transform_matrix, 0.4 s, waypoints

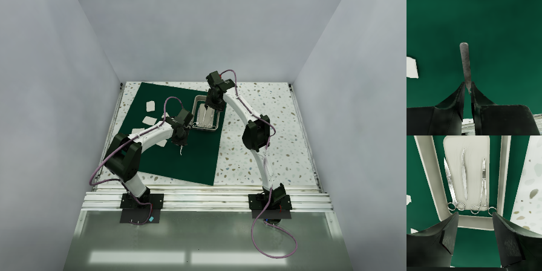R 474 -32 109, 40 11 -91, -19 -96 -20, 54. L 282 129 60, 31 -7 -95, -24 -97 -1, 9. Camera -167 14 962, 49 0 -87, 1 -100 0
right matrix: 0.900 -0.185 0.396 0.474 -0.248 -0.962 0.113 -0.032 0.359 -0.200 -0.911 0.109; gripper: 0.054
left matrix: 0.920 -0.236 0.313 0.282 -0.226 -0.972 -0.069 0.129 0.321 -0.008 -0.947 0.060; gripper: 0.009

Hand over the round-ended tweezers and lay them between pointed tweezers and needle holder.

right matrix: 0.953 -0.267 0.145 0.416 -0.301 -0.898 0.321 -0.038 0.044 -0.349 -0.936 0.157
left matrix: 0.637 -0.414 0.650 0.292 -0.373 -0.904 -0.211 0.101 0.675 -0.108 -0.730 0.107; gripper: 0.000
